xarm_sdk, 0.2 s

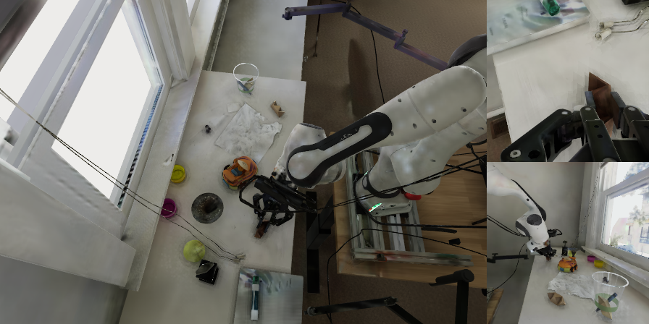R 425 216 24, 32 64 -70, 89 -45 -1, 21. Camera 464 476 974, 3 -45 -89, -100 -6 -1
arm.set_servo_cartesian([424.8, 216.3, 24.0, -179.5, -45.6, 62.7])
arm.set_gripper_position(206)

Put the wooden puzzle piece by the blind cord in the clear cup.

arm.set_servo_cartesian([427.3, 188.1, 80.4, -179.9, -43.4, 66.4])
arm.set_gripper_position(0)
